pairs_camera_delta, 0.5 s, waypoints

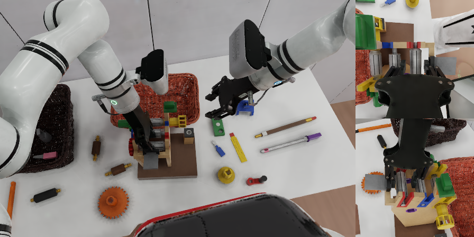R 81 -31 570, -53 34 77, 6 -90 44, 41. L -67 54 605, 27 62 73, 4 75 -66, 37. Camera 792, 0 -45 -89

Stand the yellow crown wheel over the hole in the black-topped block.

R: position x=+0 y=+1 z=+0 grip=-1 | L: position x=-10 y=-25 z=-27 rotation rx=-0.4 ry=-0.3 rz=-0.7 grip=+1
